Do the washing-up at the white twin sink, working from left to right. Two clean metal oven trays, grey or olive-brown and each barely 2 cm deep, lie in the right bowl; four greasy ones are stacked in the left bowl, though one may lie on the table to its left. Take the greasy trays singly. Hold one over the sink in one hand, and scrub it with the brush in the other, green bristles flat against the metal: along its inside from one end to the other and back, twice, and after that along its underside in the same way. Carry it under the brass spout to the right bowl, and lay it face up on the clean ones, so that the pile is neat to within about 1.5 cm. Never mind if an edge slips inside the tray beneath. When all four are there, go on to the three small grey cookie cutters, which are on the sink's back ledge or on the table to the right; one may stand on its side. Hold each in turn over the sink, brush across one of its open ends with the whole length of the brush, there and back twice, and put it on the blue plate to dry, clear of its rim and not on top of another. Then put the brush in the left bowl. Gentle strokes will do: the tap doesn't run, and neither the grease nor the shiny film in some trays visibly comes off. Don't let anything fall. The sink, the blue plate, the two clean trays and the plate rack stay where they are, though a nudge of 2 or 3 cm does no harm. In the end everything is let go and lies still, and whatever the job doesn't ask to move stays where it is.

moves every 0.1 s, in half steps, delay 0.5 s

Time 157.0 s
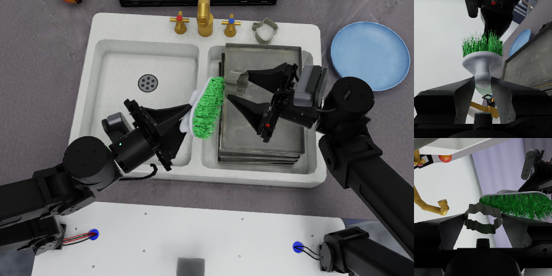C571 R513644323407505537463476410060 L498645318579498561526592470023

R498502496 L500500500500500500490
R496502495 L500500500
R497502498
L505502496
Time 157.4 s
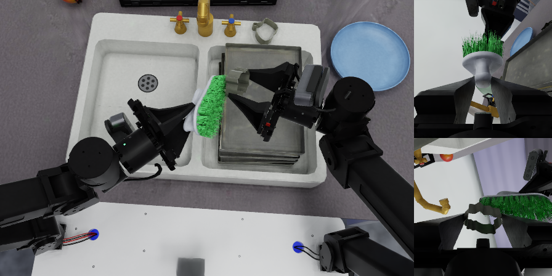C571 R513644323408505539461476411060 L499644318577498563526592470023

L505502496
L509510494498512499490
L513518494498522496490
L527524528500528493490
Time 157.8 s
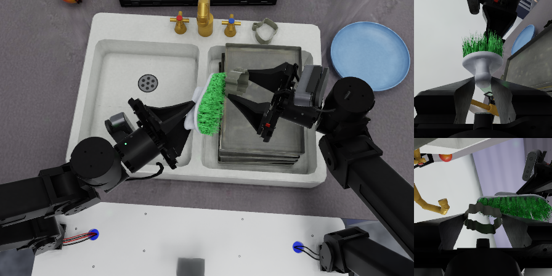C571 R513644323408505538462476411060 L499644319576498565527592471023

L537526562502530492490
L546522582506530490490
L551514590508528486490
L549510577507526488490
L545506560508524491490
